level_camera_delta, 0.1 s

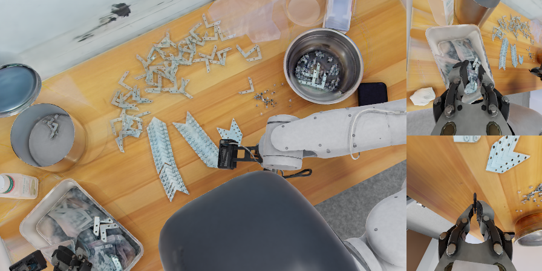R 153 1236 150, -4 100 1, 8 0 100, 6. L -281 1127 -66, -11 67 73, 81 -37 46, 19. Camera 1285, 0 99 16, 100 0 0

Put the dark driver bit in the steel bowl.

R522491531502506502494 L501500499500500500501
